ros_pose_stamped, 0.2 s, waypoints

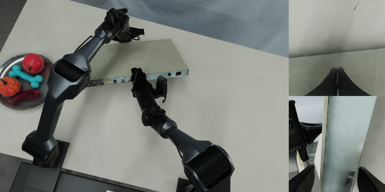R 355 55 143, 74 48 -48, -40 -26 -88, 51. L 530 146 91, 29 -8 -95, 37 -91 19, 0. Camera -1 6 953, 34 -1 -94, 28 -96 11
right_pose: {position: {x: 0.3546, y: 0.0553, z: 0.1427}, orientation: {x: -0.755, y: 0.410, z: -0.246, w: 0.448}}
right_gripper: {position: 0.0513}
left_pose: {position: {x: 0.5299, y: 0.1458, z: 0.0908}, orientation: {x: 0.968, y: 0.201, z: 0.138, w: 0.068}}
left_gripper: {position: 0.0000}

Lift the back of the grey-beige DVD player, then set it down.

right_pose: {position: {x: 0.3538, y: 0.0543, z: 0.1397}, orientation: {x: -0.757, y: 0.411, z: -0.243, w: 0.446}}
right_gripper: {position: 0.0449}
